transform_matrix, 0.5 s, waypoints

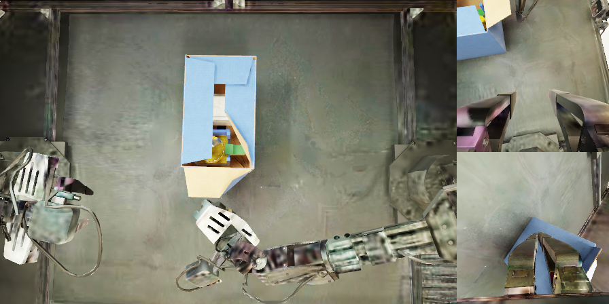R -47 42 109, 40 50 -77, 48 60 64, 0. L -44 235 259, -8 -47 -88, -98 18 -1, 39. Camera -11 -10 848, 10 1 -99, 1 -100 -1
right matrix: -0.778 0.485 0.400 -0.047 0.628 0.599 0.497 0.042 0.002 0.638 -0.770 0.109; gripper: 0.000
left matrix: -0.159 -0.984 -0.075 -0.044 -0.867 0.176 -0.467 0.235 0.473 -0.009 -0.881 0.259; gripper: 0.039

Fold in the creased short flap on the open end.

right matrix: -0.782 0.473 0.405 -0.040 0.623 0.602 0.500 0.043 -0.007 0.643 -0.766 0.105
left matrix: -0.157 -0.985 -0.071 -0.044 -0.870 0.172 -0.461 0.235 0.467 -0.010 -0.884 0.259; gripper: 0.040
